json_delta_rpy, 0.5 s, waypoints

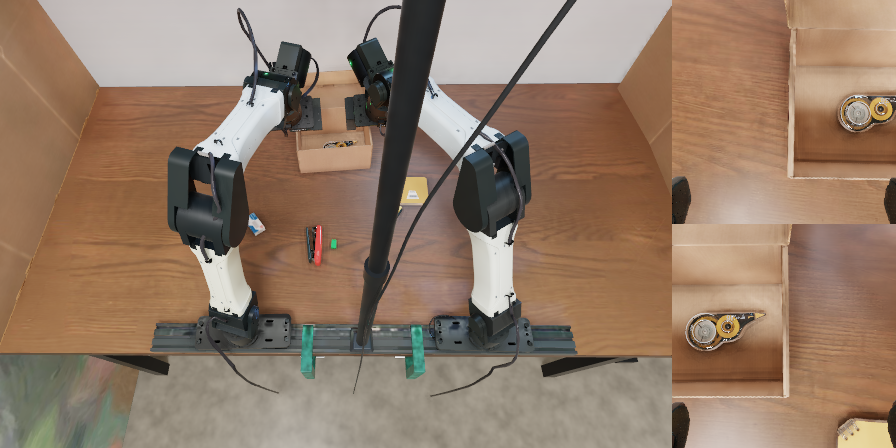R 456 -28 195, 51 3 -86, 8 -100 1, 90. L 443 161 197, 51 5 -86, 10 -99 0, 90. Camera -182 41 890, 46 2 -89, 1 -100 -2

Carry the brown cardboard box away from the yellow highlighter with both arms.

{"done": true}
